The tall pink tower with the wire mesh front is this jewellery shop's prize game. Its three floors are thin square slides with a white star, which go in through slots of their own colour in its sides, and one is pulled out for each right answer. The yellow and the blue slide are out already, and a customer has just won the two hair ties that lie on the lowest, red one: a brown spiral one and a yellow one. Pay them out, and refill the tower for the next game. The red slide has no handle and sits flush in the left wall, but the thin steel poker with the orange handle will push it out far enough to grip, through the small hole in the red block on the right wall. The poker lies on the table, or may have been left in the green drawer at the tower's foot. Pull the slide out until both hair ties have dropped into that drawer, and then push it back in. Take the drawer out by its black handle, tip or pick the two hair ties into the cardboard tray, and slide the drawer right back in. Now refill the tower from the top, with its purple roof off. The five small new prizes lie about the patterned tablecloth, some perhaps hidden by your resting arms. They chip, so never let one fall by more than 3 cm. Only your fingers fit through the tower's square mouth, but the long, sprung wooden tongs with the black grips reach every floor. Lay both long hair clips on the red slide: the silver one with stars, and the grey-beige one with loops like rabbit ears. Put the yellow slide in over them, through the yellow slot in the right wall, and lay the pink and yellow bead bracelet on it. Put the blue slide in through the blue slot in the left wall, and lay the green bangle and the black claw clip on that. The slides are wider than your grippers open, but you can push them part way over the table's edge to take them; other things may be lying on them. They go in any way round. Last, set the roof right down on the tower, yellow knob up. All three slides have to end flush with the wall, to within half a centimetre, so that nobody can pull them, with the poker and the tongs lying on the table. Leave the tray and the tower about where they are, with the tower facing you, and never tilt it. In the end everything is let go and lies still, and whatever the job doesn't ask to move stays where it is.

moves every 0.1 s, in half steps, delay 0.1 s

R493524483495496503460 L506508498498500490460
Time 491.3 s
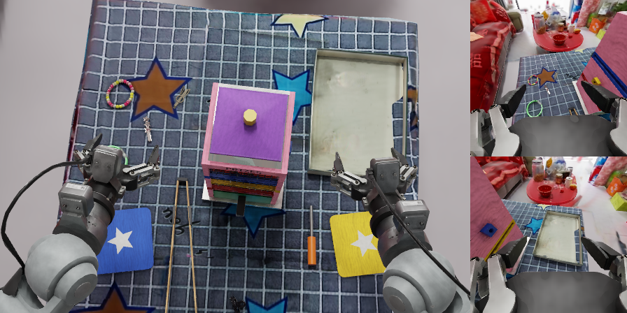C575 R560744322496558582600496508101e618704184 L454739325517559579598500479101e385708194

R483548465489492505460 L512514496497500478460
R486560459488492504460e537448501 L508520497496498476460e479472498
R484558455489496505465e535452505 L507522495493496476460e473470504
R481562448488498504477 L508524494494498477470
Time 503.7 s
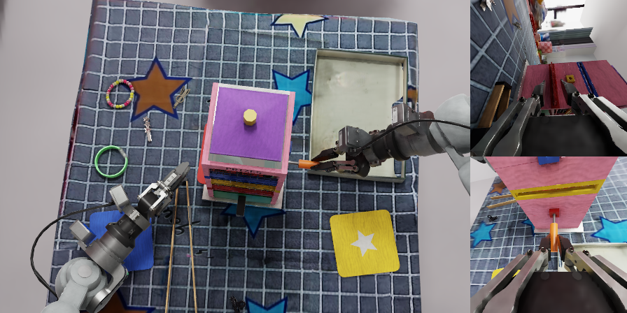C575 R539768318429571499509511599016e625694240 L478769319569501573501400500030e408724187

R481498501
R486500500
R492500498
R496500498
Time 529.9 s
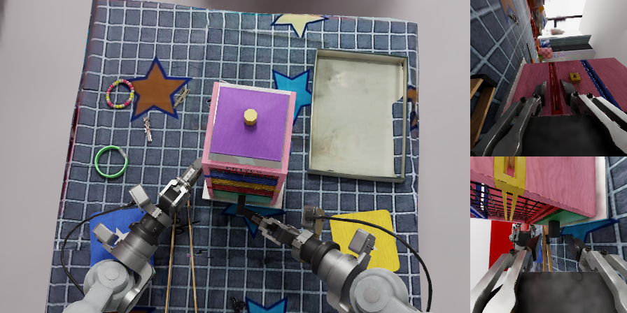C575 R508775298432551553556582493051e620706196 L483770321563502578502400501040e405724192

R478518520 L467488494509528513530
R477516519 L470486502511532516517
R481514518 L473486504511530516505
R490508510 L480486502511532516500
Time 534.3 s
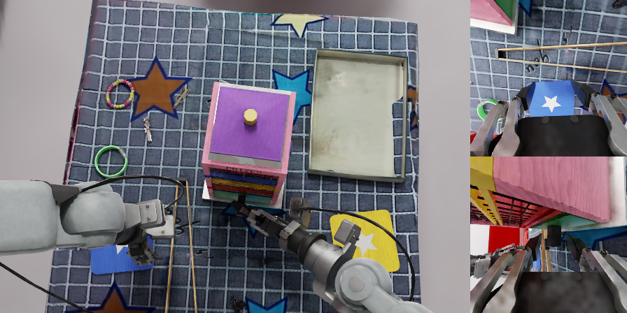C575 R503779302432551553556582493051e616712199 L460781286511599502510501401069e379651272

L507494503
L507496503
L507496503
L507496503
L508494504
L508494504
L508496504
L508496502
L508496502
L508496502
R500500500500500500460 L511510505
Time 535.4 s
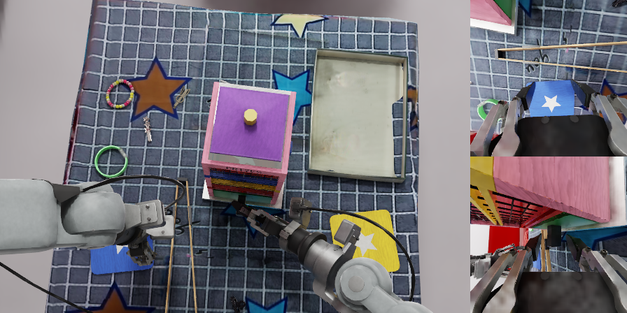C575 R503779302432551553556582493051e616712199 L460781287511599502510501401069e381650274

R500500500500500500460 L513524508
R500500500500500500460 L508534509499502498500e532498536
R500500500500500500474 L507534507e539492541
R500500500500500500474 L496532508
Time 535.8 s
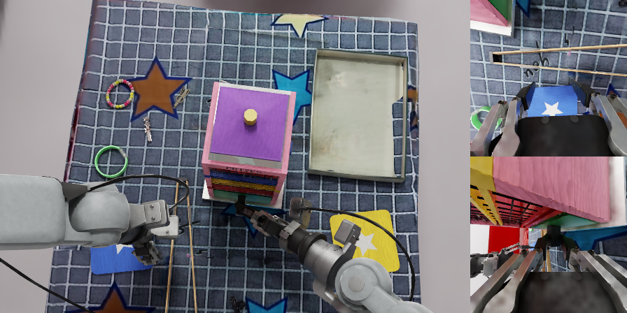C575 R503779302432551553556582493027e616712199 L462786287513599502509500400069e384651278

R500500500500500500474 L495528503
L492516498e520486518
L487504499e520472518
L466498504
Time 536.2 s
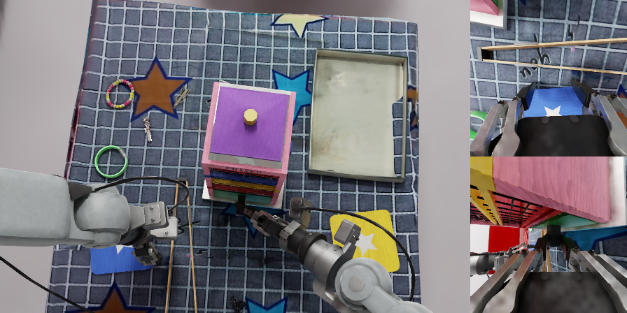C575 R503779302432551553556582493027e616712199 L460791288512599502509500400069e387649281

L452498501
L446498499
L447498500e485470481
L448498502e489470484
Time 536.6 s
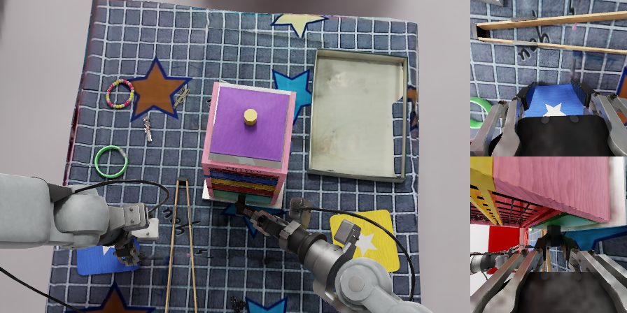C575 R503779302432551553556582493027e616712199 L450791287513599502509500400069e385645278

L445498502
L467498501
L472498502500496500500
L472496502
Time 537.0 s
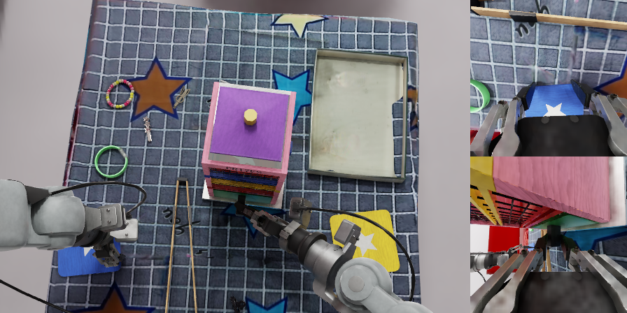C575 R503779302432551553556582493027e616712199 L442791287512599502509501400069e383641275

L470498502
L484498501
L487498502
L487498502
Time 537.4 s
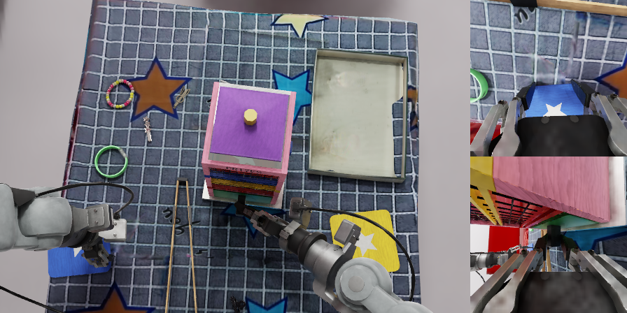C575 R503779302432551553556582493027e616712199 L437791287512599502510501400069e380640272

L485498503
L488498504
L490498502
L490498502
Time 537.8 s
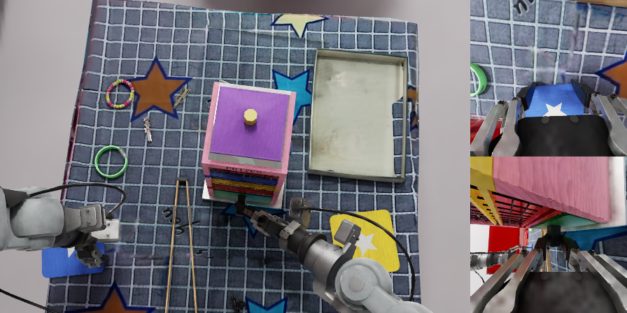C575 R503779302432551553556582493027e616712199 L434791287512599502510501400069e379639270

L490498502
L495498503
hold
L504498502
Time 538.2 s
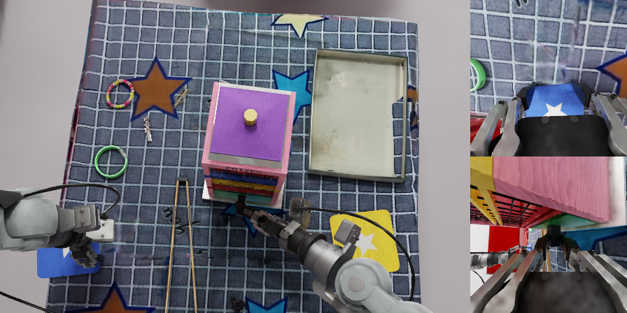C575 R503779302432551553556582493027e616712199 L432791287511599502510501400069e379638269

L504498502
L504498502
L504498502
hold
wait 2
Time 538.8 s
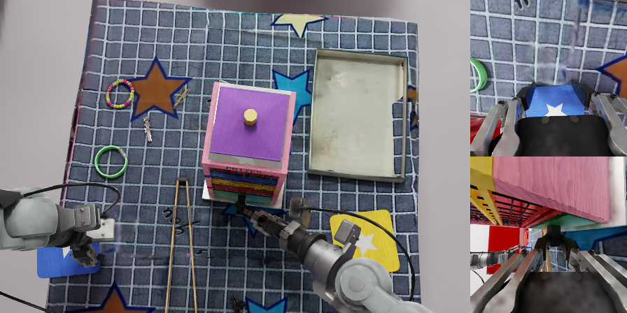C575 R503779302432551553556582493027e616712198 L432791287512599502510501401069e379638269

hold
R496498481
R495498462
R489494439
R488492430
R485492425
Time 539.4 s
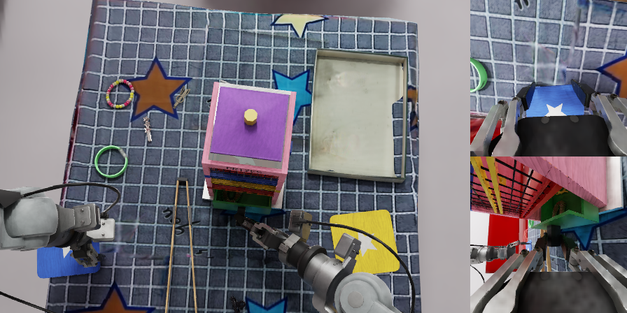C575 R503779294433551553557582493027e618709195 L432791287512599502510501401069e379638269

R484490424
R487490446
R486490449
R488490448
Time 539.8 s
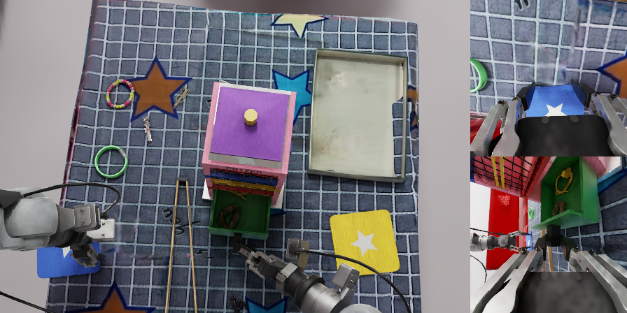C575 R501778281433552553557582493027e620704189 L432791287512599502510501401069e379638269

R484492443
R490490468
R491490477
R493490476
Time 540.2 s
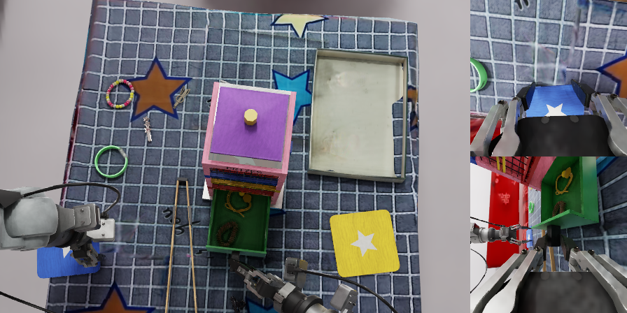C575 R500778273433552553557582492027e621701186 L432791287512599502510501401069e379638269

R491492472
R492492479e497494482
R493490483e496494483
R493490486
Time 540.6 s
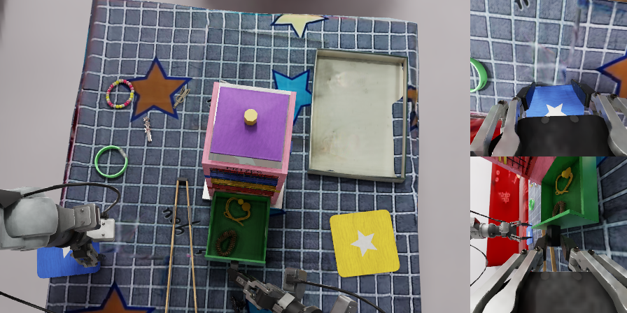C575 R499778268433552552557582493027e621700184 L432791287512599502510501401069e379638269

R492488489
R494490487
R494490487
R495492493
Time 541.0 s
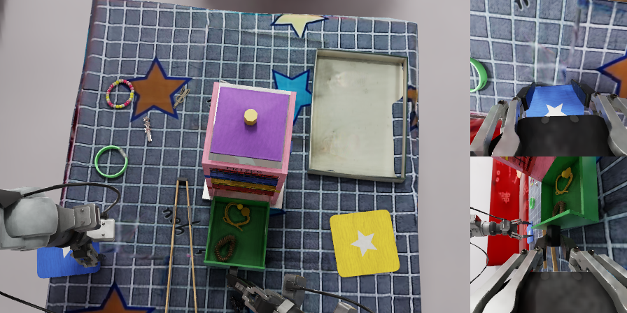C575 R499777266433552553557582493027e621699183 L432791287512599502510501401069e379638269

R494492499
R496492501
R496492501
R496492501
R496492501
R496492501
R496494501
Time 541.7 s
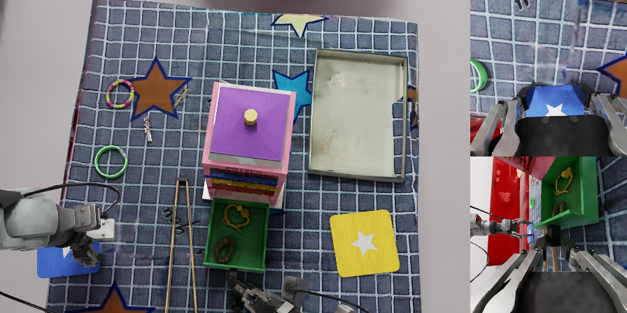C575 R499777265432552553557582493027e621698183 L432791287512599502510501401069e379638269

hold
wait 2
R528476481508492504490
R556454461515486507490
R575476465515484504490
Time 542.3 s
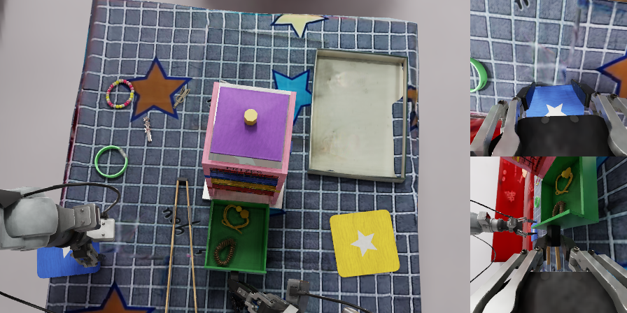C575 R504771262428546552554584501027e625692185 L432791287512599502510501401069e379638269

R571492475513484505490
R578506482515486504490
R558510489510490500490
R558512489510490500490
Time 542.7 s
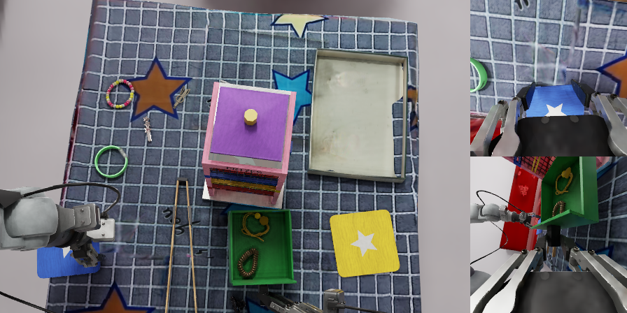C575 R514769257421537549549586514027e633679190 L432791287512599502510501401069e379638269

R566500486515486504490
R582508485516486501490
R559510491510490500490
R560510492510490500490
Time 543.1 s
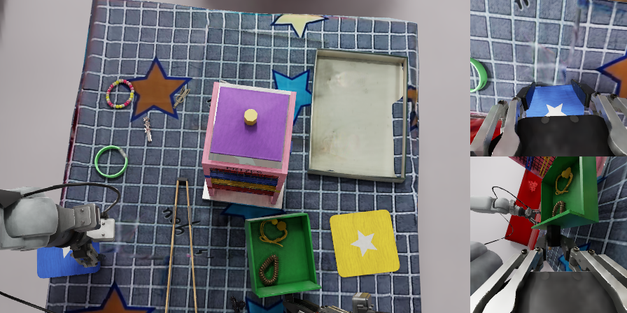C575 R526768254415529544544586527027e636674194 L432791287512599502510501401069e379638269

R568500489515486504490
R583506493517486503490
R559508498512490499490
R561506507513490498490
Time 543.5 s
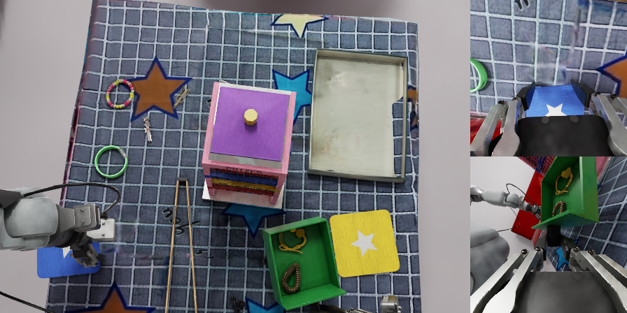C575 R537767250410522538537585538027e636672196 L432791287512599502510501401069e379638269

R569496508517486500490
R584502515519486499490
R560504512513490498490
R554504528513492494490
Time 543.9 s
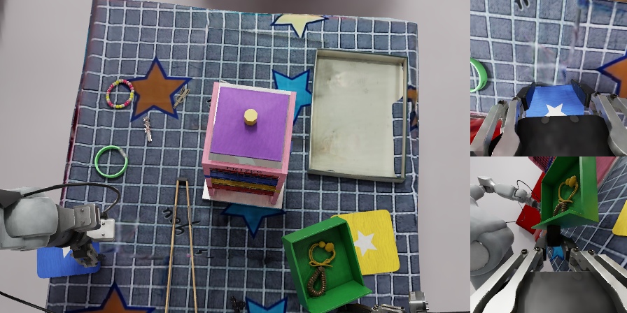C575 R551766250406517531531580552027e637673197 L432791287512599502510501401069e379638269

R556494539514488493490
R568494555518488490490
R549496542513492494490e498510504
R531498552509496492490
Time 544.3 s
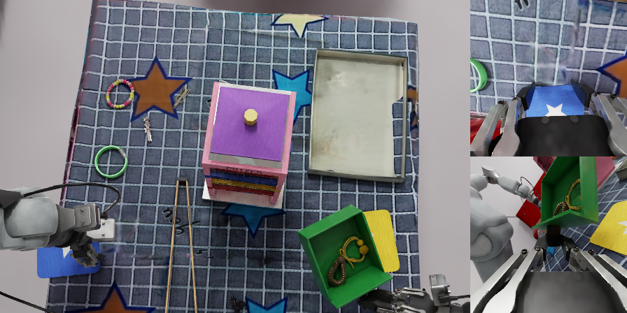C575 R560765256405518524529574561027e637673199 L432791287512599502510501401069e379638269

R523494564508498487490
R528488583511498485490
R520490557508496490490
R511492561508500490490
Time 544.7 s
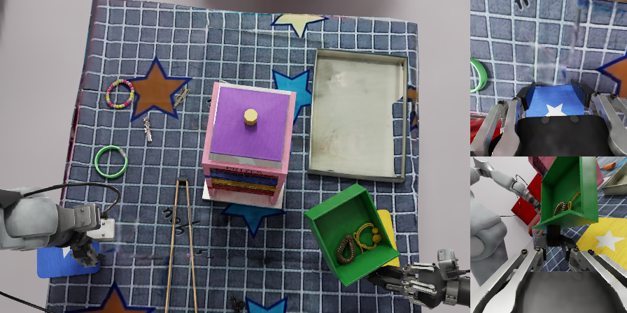C575 R564763267405524522533568566027e637674201 L432791287512599502510501401069e379638269

R506496571504502485490
R502488584506502484490
R502486559508500490490
R502486559506500488490
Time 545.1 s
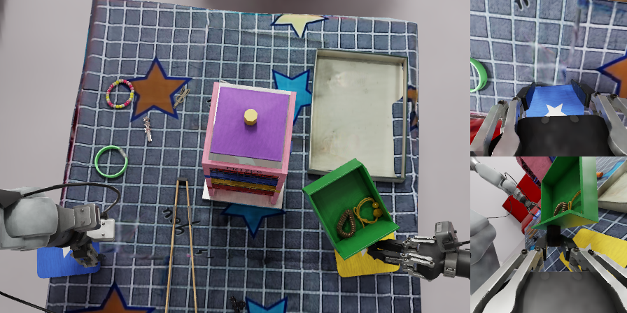C575 R564763280408533523539562568027e637674204 L432791287512599502510501401069e379638269

R502492569503502483490
R501484585506502484490
R502486559505502489490
R503486561506502488490
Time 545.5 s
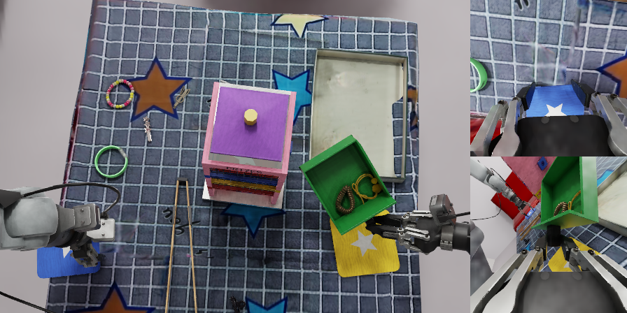C575 R564762292412542524546557568027e637676206 L432791287512599502510501401069e379638269

R505492570505502482490
R503486585506502481490
R503486561505502489490
R506486561505502487490
